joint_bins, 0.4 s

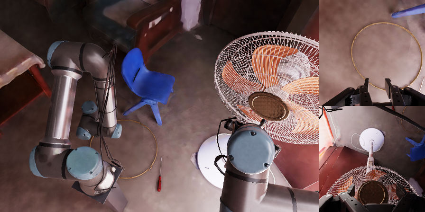R joints 104 -141 121 -104 -106 22, 240 -182 1068, 60 -14 -79, 22 98 0, 88. L joints 108 -26 136 -200 -90 161, 288 539 366, 0 0 -100, 61 -80 0, 38. Camera -142 -61 1676, 49 23 -84, 42 -91 0

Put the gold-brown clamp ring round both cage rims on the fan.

130 127 129 126 125 128 255 128 128 128 128 128 128 109
